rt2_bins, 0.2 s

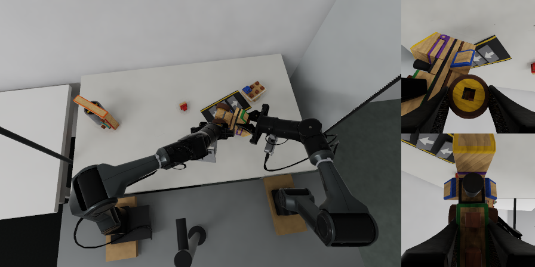R 272 -168 188, 45 75 -49, -88 46 -10, 31. L 262 -82 187, 56 -39 -74, 28 92 -27, 51. Camera -46 -5 908, 37 -2 -93, -9 -100 -2

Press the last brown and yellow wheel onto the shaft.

0 128 129 128 128 128 128 255 129 127 128 128 128 128 230
